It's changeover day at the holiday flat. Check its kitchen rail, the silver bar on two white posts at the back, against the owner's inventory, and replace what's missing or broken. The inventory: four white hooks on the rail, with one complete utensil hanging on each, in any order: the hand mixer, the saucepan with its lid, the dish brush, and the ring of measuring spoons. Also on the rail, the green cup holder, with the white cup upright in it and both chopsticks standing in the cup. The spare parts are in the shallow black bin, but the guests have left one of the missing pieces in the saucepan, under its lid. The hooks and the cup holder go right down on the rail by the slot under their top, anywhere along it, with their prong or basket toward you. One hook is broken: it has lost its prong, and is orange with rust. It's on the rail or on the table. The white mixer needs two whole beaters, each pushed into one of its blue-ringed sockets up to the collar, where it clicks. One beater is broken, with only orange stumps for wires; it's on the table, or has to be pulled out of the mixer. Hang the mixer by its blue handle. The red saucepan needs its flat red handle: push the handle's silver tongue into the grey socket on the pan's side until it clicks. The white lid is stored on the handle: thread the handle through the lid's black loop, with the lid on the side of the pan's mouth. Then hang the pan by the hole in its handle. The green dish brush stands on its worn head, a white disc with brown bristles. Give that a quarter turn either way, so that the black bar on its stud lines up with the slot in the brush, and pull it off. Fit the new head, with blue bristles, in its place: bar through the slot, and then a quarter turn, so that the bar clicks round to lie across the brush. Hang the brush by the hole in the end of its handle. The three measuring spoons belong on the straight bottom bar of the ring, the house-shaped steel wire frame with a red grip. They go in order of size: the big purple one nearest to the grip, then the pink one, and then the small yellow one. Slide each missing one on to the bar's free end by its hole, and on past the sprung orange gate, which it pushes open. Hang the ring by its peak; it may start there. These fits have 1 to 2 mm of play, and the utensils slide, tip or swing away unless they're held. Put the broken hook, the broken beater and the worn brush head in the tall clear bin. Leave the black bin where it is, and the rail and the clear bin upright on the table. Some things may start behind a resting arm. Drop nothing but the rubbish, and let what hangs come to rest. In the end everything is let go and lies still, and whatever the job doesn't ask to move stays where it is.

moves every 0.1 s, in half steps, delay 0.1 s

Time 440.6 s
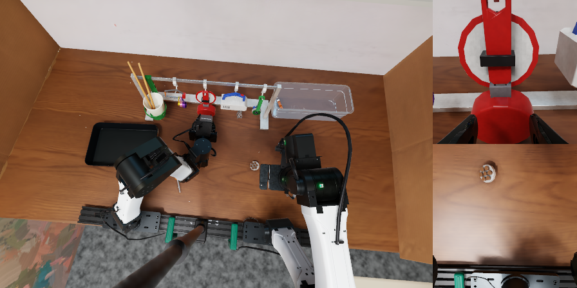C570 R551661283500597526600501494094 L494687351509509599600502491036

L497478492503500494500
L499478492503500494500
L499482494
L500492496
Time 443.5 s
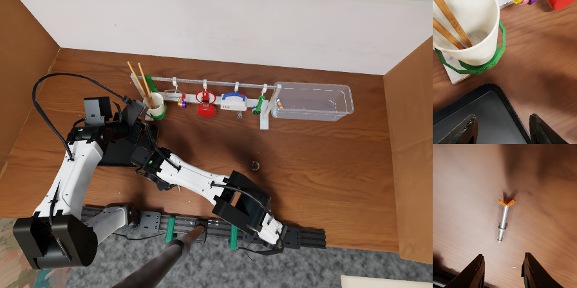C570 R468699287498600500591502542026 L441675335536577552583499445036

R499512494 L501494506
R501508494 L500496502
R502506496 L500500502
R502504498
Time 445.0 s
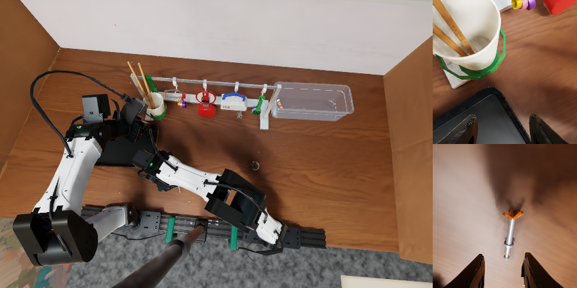C570 R466709288497600500594502533026 L441675336537577552583498444036

R509540511500520498500
R503528506500512500500
R500524500500506500500
R500516500
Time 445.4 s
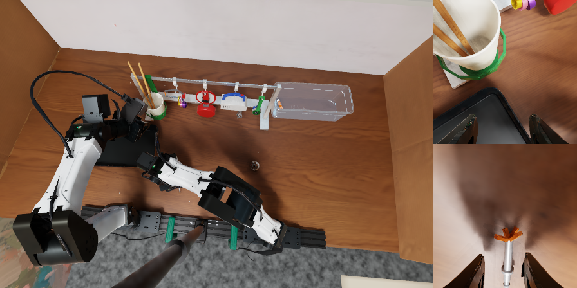C570 R467716288498600500596502528026 L441675336537577552583498444036

R504508502
R503502506
R501500506
R501500506
R501500506
R500500504
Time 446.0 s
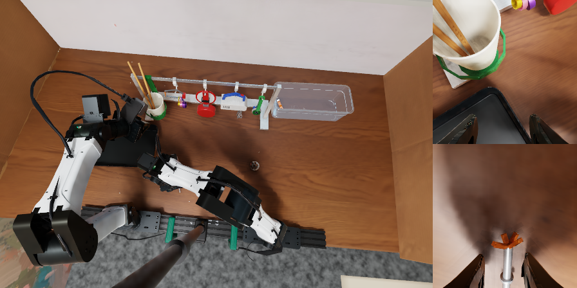C570 R467716287499600499596502528026 L441675336537577552583498444036

hold
R500500502500502500474
R500500502500502500474
R500500502500500500494
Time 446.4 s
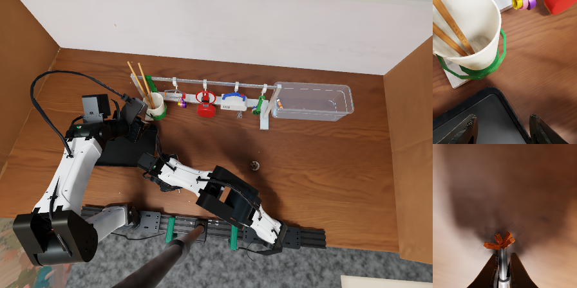C570 R467716287498600500596502527005 L441675336537577552583498444036

hold
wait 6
R491456515505502506496
R484412526507504511496
R497398571511506515496
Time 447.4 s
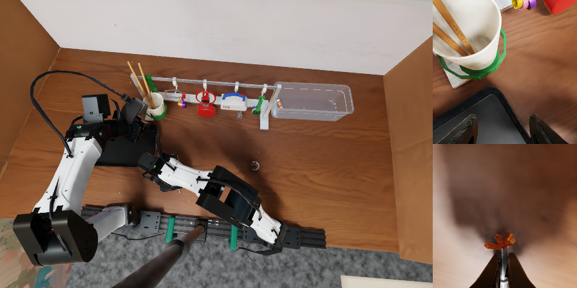C570 R468715288500600499597500526005 L441675336537577552583498444036

R508396610516506521496
R556410625520508516496
R595424618519506510496
R621418597523504506496
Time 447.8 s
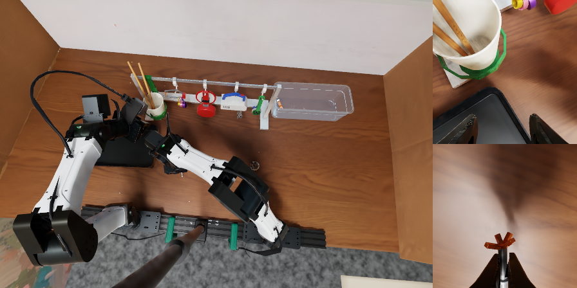C570 R475705306493600504598506517005 L441675336537577552583498444036

R636414582524502502496
R639410567528500499496
R640410559528500495496
R644412553526500494496
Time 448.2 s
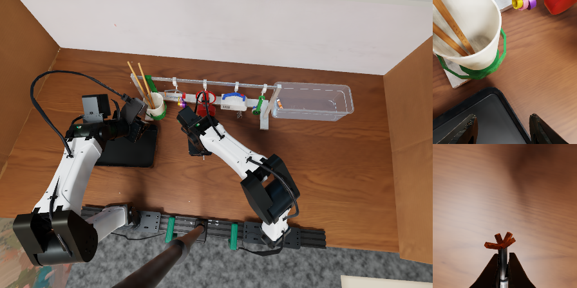C570 R498695319492599513599506510005 L441675336537577552583498444036

R645414551526500494496
R647416547523500492496
R645418545521498492496
R645414547523498492496
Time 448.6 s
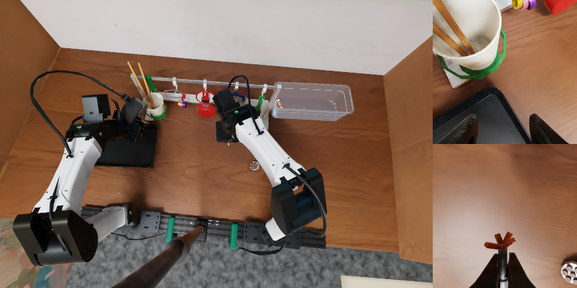C570 R522684328495597523600505504005 L441675336537577552583498444036

R643404551526500494496
R638390556530500495496
R634382558532498497496
R632390560532498497496
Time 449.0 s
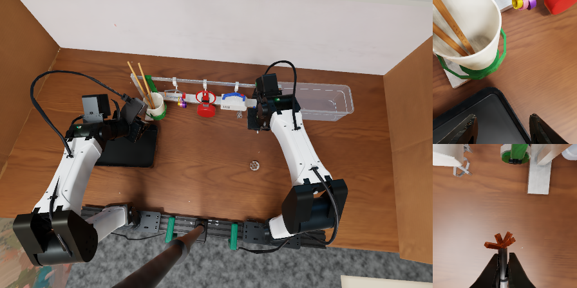C570 R551672339500594534600501496005 L441675336537577552583498444036

R630398564530498497496
R620440581526496498496
R610484598520496498496
R576540609514494499496
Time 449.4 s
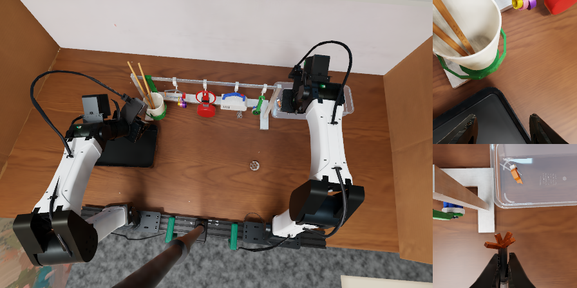C570 R572665351503589545600501491005 L441675336537577552583498444036

R549568616512494499496
R520582607508492501496
R507584602508494501496
R503558578508496501496
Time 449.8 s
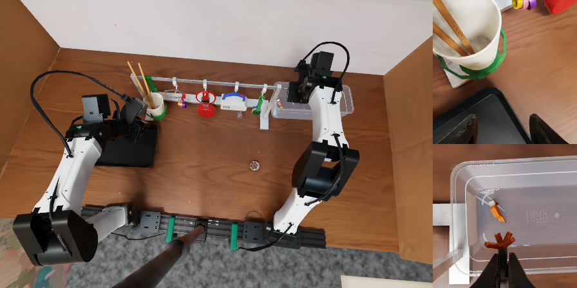C570 R580683369503588547600501493005 L441675336537577552583498444036

R500534560508496499496
R496498539510498499496
R495474529510498499496
R494468519510498499496
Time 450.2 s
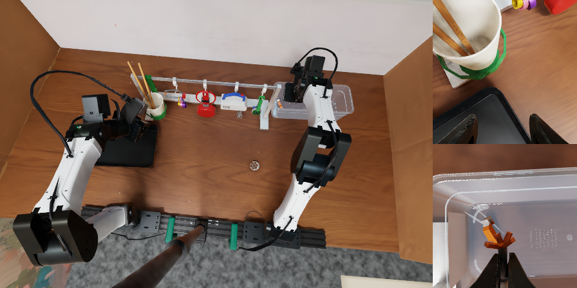C570 R581691374503588547600501493005 L441675336537577552583498444036

R496470516508498499496
R495476513506498499496
R493476513506498499496
R495480511
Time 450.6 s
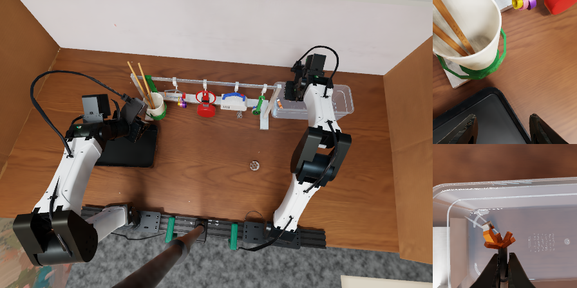C570 R581689376503587549600501493005 L441675336537577552583498444036

R494488505
R492492503
R494496501
R494496501
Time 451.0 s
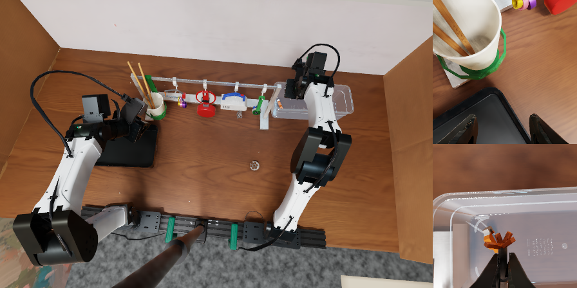C570 R581688377503586550600501493005 L441675336537577552583498444036

hold
hold
hold
hold
R500498500500500500540
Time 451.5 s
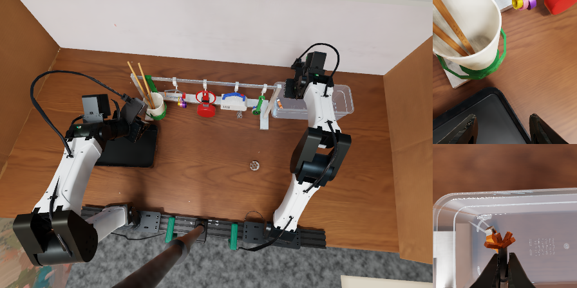C570 R580688377503586550600501493005 L441675336537577552583498444036

R500498500502500500540
R500498500502500500538
R500500498500500500515
R500500498500500500507
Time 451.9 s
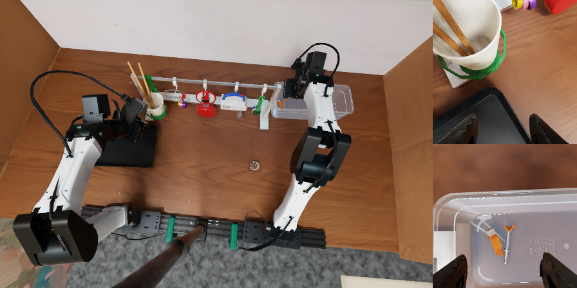C570 R580687377503586550600501493058 L441675336537577552583498444036

hold
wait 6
R503490466496496500500
R508480431492494501500
R508452391488484497500
